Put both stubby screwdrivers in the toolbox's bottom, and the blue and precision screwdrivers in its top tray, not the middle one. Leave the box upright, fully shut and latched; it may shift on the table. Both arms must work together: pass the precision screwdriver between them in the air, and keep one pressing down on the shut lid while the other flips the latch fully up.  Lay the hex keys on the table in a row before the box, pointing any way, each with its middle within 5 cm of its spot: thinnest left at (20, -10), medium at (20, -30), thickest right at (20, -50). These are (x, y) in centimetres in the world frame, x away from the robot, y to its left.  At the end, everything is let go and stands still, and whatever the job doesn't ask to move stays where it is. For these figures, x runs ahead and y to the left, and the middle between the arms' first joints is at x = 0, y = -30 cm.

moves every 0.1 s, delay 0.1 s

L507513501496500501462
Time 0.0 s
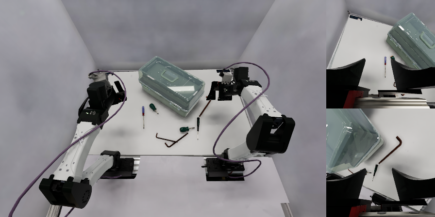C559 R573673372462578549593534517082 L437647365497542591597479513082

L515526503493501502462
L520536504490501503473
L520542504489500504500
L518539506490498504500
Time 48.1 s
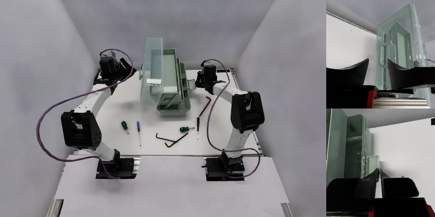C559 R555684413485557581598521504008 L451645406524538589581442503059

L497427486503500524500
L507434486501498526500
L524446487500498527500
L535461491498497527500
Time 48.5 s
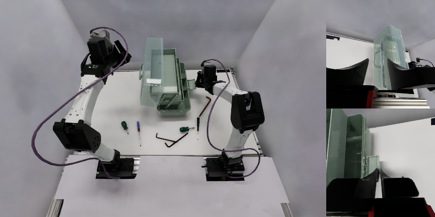C559 R555684413485557581598521504008 L452616403519530593591458495060

L535488497495495526500
L531505501493493524500
L528512501493491523500
L514511501495492518500
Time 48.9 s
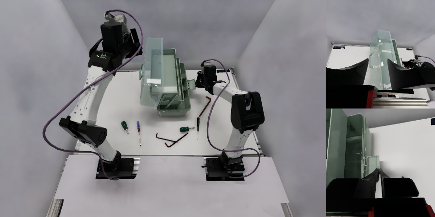C559 R555684413485557581598521504008 L466604401516529594597476491060

L516508501498492517500
L519509500500493517500
L529506502502493518500
L525507502501495514500
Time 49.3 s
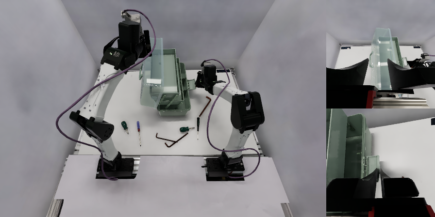C559 R555684413485557581598521504008 L477605401507532594600492495060

L525512504501495515500
L522514505501493515500
L525513506502493516500
L524512505502495513500
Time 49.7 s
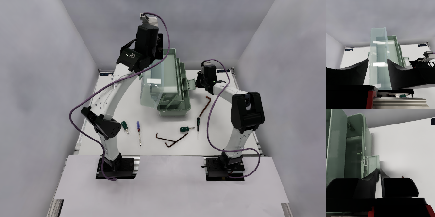C559 R555684413485557581598521504008 L487607401502531595600505496060

L517517505502496512500
L506517508502495511500
L503515510503494509500
L505513509503495507500
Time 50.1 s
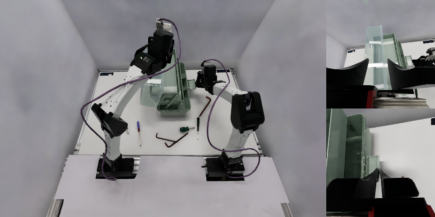C559 R555684413485557581598521504008 L495612401499530595599516496060

L507514509503496506500
L509517509502497506500
L508518509501497506500
L507516509501497505500
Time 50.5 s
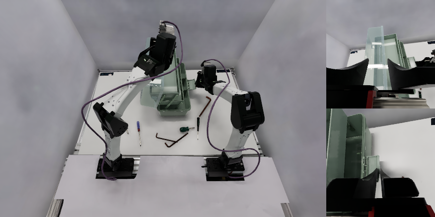C559 R555684413485557581598521504008 L496614402496528596598520499060

L507516508501497505500
L507516507501498505500
L506515506500498504500
L505513505500498503500
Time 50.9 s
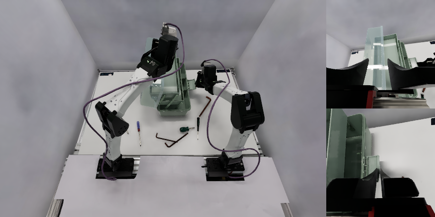C559 R555684413485557581598521504008 L497615403494526596597522500060

L503510505500498502500
L503510504500498502500
L503510504499498502500
L503511503499498502500
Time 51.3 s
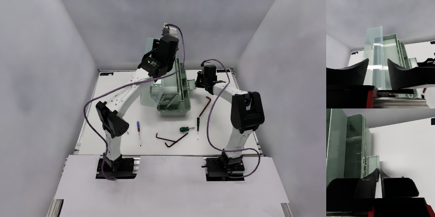C559 R555684413485557581598521504008 L497616404494526596597523500060

L503510503499498502500
L502506502
hold
hold
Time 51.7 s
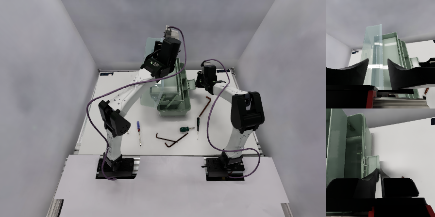C559 R555684413485557581598521504008 L498619405492527596597525501060

L499497500
L499498500
L499498500
L500498500
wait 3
L498507503
L497513506
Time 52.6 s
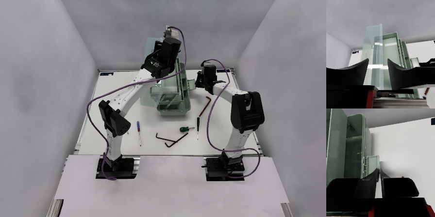C559 R555684413485557581598521504008 L498619405492526596597525501060

L496516508
L497512506500500501500
L495502506
L494501507
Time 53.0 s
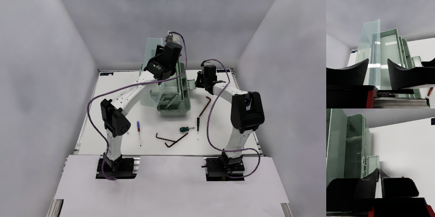C559 R555684413485557581598521504008 L499625406491528596596527501060

L493505507
L492505506
L492504505
L493502504
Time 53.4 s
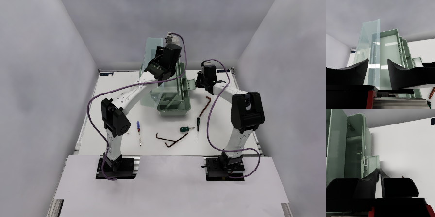C559 R555684413485557581598521504008 L499628408491527596596527502060

L493501503
L491502502
L491502501
L491502500
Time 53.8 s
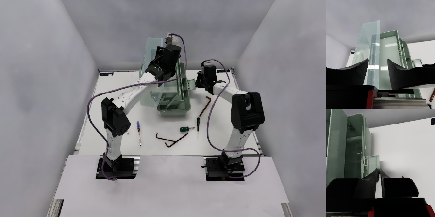C559 R555684413485557581598521504008 L499628409491525596596526502060

L491502499
L491502499
L491502499
L491502499
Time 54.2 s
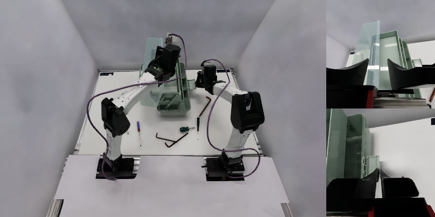C559 R555684413485557581598521504008 L499628409491525597597526502060

L493503499498500501460
L496503498499500501460
L500504498499501501463
L503506497498501501486
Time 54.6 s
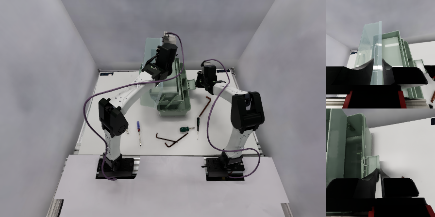C559 R555684413485557581598521504008 L496627410491525597597525502026

L504506497498500501486
L503506497498500501486
L503506498
L501506499
L501506499
L501506499
L500506499
L501505499
L501504499
L501504499
L501504499
L501504500
L501504500
L501504500
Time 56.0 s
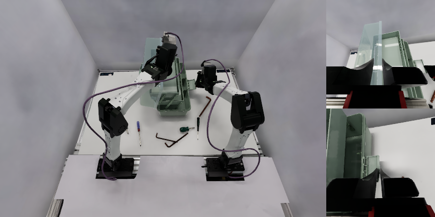C559 R555684413485557580598521504008 L496627409491525597597525502026

L501504500
L501503500
L501504500
L501504500
L494501500500500497490
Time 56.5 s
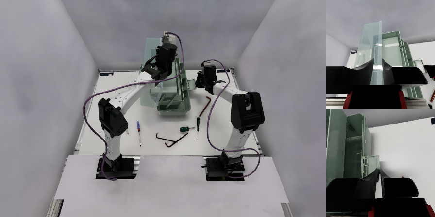C559 R555684413485557580598521504008 L496627409491525596597525502026

L488499500500500494490
L474498499500501486490
L460498499500501480490
L465498498500502481490
L463501498499502480490
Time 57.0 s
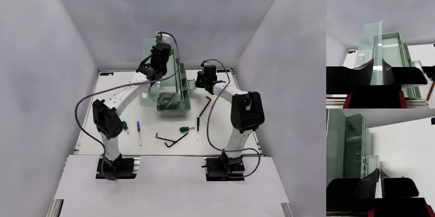C559 R555684413485557580598521504008 L492626409493524597598517503026

L462503498500502480490
L469503498500502483490
L465506498500503481490
L464508498500503481490
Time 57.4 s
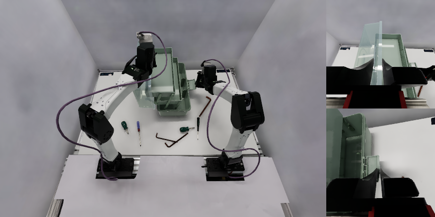C559 R555684413485557580598521504008 L480626409498525597600497503026

L470508498500503484490
L468510498500503482490
L466513498501503481490
L471512498501503484490
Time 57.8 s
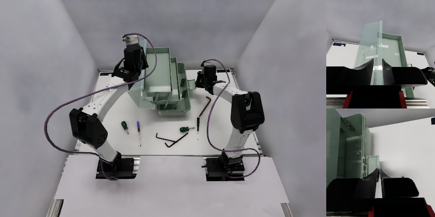C559 R555684413485557580598521504008 L469628409502526597598479504026

L470515498501504482490
L469517498501504482490
L475516497501504485490
L474519497502504483490
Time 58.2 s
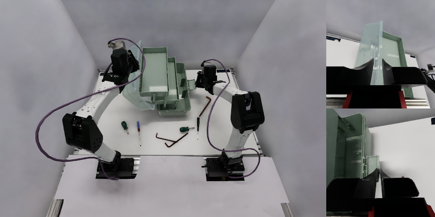C559 R555684413485557580598521504008 L458632409506525597592460504026

L473520498502504482490
L477518497502504486490
L478521498502505484490
L477523498503505483490
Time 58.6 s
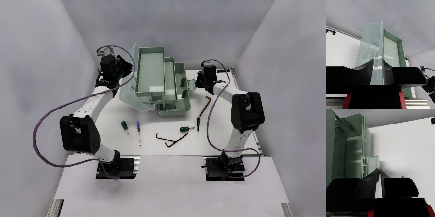C559 R555684413485557580598521504008 L450638408510523597584446505026

L481520497503505486490
L482524497503505484490
L481524498504505483490
L484521497504505487490
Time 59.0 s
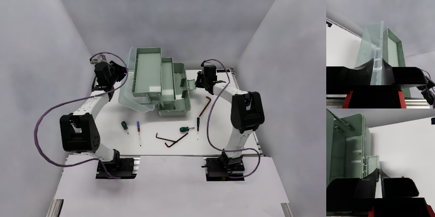C559 R555684413485558580598521504008 L442645408513522597573432505026

L486525497504505484490
L485525497505505483490
L489519497505505487490
L489523497506505485490
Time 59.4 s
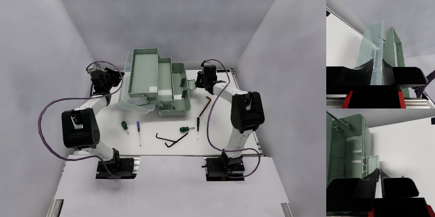C559 R555684413485558580598521504008 L434656408516519597557418507027

L490523497507505484490
L494515497508505488490
L495516497509506486490
L497512497510506486490
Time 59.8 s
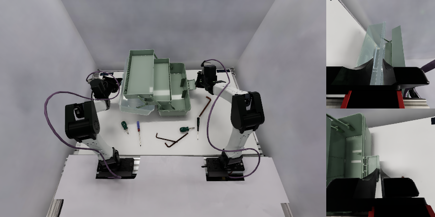C559 R555684413485558580598521504008 L429669408517519597541410511028

L499504497512507488490
L500502497512506489490
L502495497513506491490
L502492497514506492490
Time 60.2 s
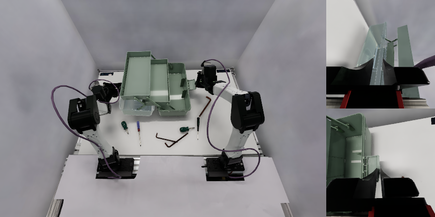C559 R555684413485558580598521504008 L426680408519517597526404512028

L502489497514505494490
L502484497514505496490
L502481497514505497490
L501484496512504497490
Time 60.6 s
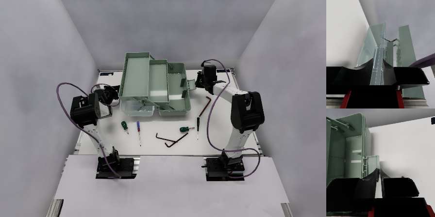C559 R555684413485558580598521504008 L426684408521513597517402510028

L501487496511504497490
L500490496510503497490
L500493496509503497490
L500493496508502499490
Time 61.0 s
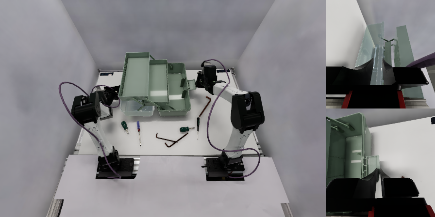C559 R555684413485558580598521504008 L426684408523508597511401505027

L500493496506502500490
L500493496505502502490
L500493496505502502490
L500493496505502503490
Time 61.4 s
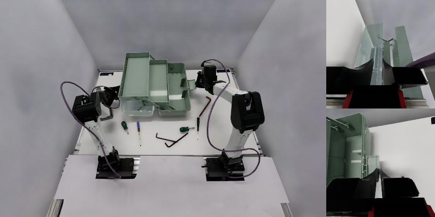C559 R555684413485558580598521504008 L426684408523505597509400503026

L500493496505502503490
L500493496504502503490
L501493496504502503490
L503493496504503503490
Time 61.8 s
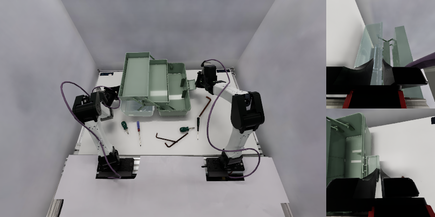C559 R555684413485558580598521504008 L426684408523505597509400503026

L503494497504503503490
L502494497504503503490
L502494498503503502490
L502494498503503502490
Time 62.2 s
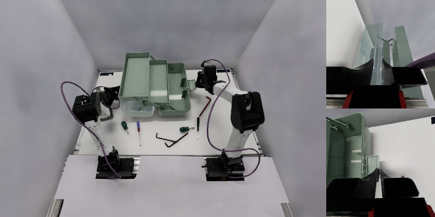C559 R555684413485558580598521503008 L427684408523504597509400502026

L502494499503502502490
L502494499503502502490
L502494500503502502490
L502494500503501502490
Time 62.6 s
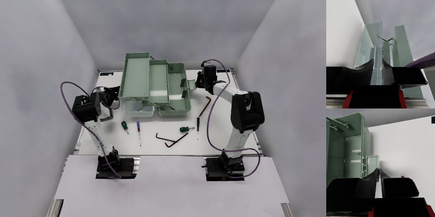C559 R555684413485558580598521503008 L427684407524504597509400502026

R499499501 L502494501503501502490
R499499501 L502495501503501502490
R499499501 L502495501502501502490
R499499501 L502495501
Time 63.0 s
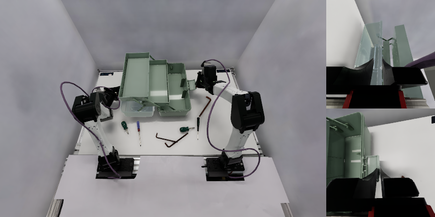C559 R555684413485558580598521503008 L427684407524504597509400502026

R499499501 L501495501
R499498501 L501495501
R499499501 L500495501
R499498501 L500495501
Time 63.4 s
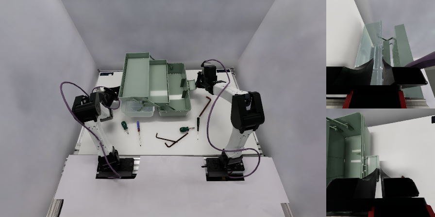C559 R555684413485558580598521503008 L427684407525504597510401501026

R499498501 L499495501
R499498501 L499495501
R499498501 L500496502
R499498501 L500496502
R499498501 L500496501
R499499501 L499496501
R499498501501500500521 L499496501501499500525
R499498501501500500521 L499496501501499500525
R498496503502500500518 L499496502501499499521
